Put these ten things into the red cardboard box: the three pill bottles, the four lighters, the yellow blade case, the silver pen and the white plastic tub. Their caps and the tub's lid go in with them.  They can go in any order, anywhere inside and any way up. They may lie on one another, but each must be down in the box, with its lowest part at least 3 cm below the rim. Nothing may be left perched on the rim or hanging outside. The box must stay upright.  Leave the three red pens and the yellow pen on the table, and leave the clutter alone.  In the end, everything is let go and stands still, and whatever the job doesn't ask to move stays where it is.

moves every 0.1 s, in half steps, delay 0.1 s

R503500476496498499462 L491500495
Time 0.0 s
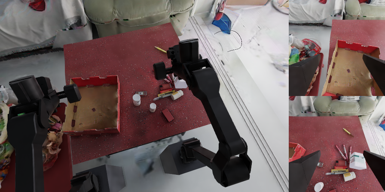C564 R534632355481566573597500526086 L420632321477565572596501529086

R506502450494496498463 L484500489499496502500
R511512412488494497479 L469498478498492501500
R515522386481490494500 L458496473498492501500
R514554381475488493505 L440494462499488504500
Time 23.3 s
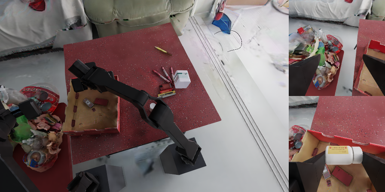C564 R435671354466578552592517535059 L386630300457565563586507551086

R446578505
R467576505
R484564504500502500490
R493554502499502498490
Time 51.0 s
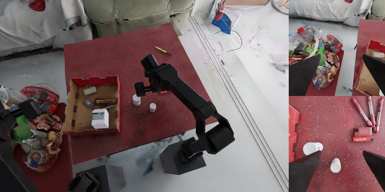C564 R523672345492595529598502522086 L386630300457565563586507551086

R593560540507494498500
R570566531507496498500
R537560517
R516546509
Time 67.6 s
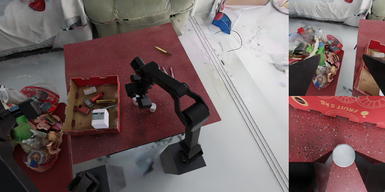C564 R494686337467594490472500596037 L386630300457565563586507551086

R500500500500500500490
R500500500500500500490
R498480499
R498462499
R493424502502504501490
R488396505502506501490
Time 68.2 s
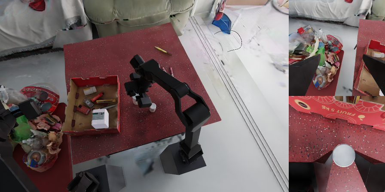C564 R493679338468594490472500596037 L386630300457565563586507551086

R459382513507510506490
R436382519510514509490
R405410526512516516490
R386438535513516520490
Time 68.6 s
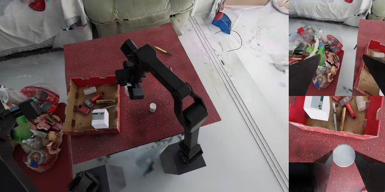C564 R481656341462592499481493598037 L386630300457565563586507551086

R385488537508514515490
R392518535502514509490
R426562526498512501490
R454590516496510499490
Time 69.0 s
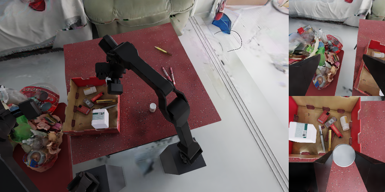C564 R460660347455589505492490599037 L386630300457565563586507551086

R477594508492506491490
R488588505487504486490
R495566503489502486490
R500556500489500486490
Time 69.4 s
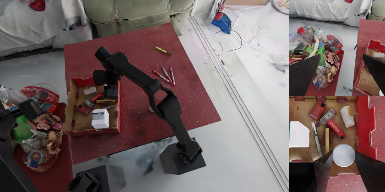C564 R458678348463593500494497600037 L386630300457565563586507551086

R499536502494500492490
R500526500
R499512502501500498521
R500506500500498500521
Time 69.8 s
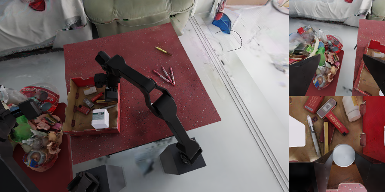C564 R458684349466594498494500600042 L386630300457565563586507551086

R498498499500498500515
hold
hold
hold
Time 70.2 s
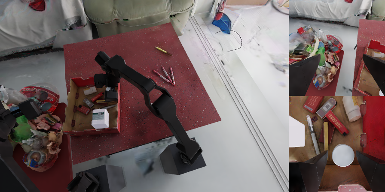C564 R457684349467594498494500600057 L386630300457565563586507551086

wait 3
R502474501501502502500
R502448499503502505500
R535424487503498503500
R567410478502494501500
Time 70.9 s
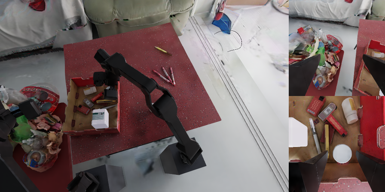C564 R461673347465594499493498600057 L386630300457565563586507551086

R607440462497488495500
R630474455494486492500
R639502451495484494500
R639508451497484497500
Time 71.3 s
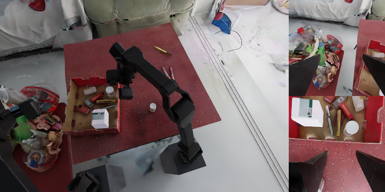C564 R487667339469595493483502599057 L386630300457565563586507551086

R639518451498484499493
R637524452500486500493
R619536458501490502500
R597544466503492503500
